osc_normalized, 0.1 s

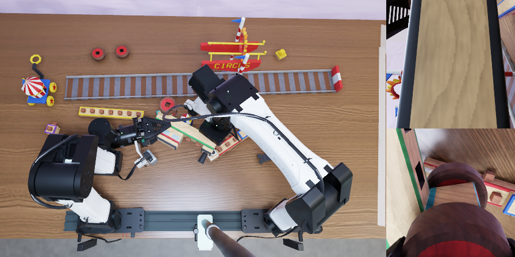R 245 -65 191, -1 0 -100, 79 -62 -1, 51. L 268 78 151, 25 -97 -1, -1 1 -100, 31. Camera 40 21 912, 28 -2 -96, 0 -100 2

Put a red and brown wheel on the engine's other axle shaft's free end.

[-0.003, -0.004, -0.018, 0.000, 0.000, 0.000, 0.80, 0.004, 0.000, 0.006, -0.010, -0.002, 0.002, 1.00]
